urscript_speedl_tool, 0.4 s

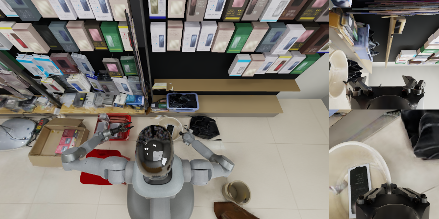R 177 1499 536, -13 87 47, 85 34 -39, 7. L -285 1223 518, 92 1 40, 1 -100 0, 88. Camera 1587, 0 88 48, 100 0 0

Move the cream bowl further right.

speedl(in_tool([0.014, -0.016, -0.034, 0.01, -0.01, -0.02]), a=5) # right
rq_move(255) # right
speedl(in_tool([0.000, 0.000, 0.000, 0.00, 0.00, 0.00]), a=5) # left
rq_move(22) # left
